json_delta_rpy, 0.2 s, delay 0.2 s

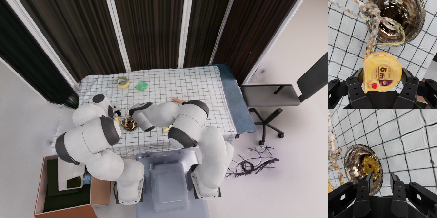R 375 185 66, 16 51 -85, -24 -81 -53, 32. L 377 368 108, 0 0 -100, -92 -40 0, 64. Camera -183 29 1250, 50 -2 -87, -6 -100 -1

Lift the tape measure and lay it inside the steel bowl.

{"right": {"position": {"x": 24.9, "y": -47.9, "z": 3.2}, "rotation": {"roll": -5.1, "pitch": -2.2, "yaw": 8.8}, "grip": 0.45}, "left": {"position": {"x": 5.1, "y": -39.0, "z": -1.3}, "grip": 0.28}}
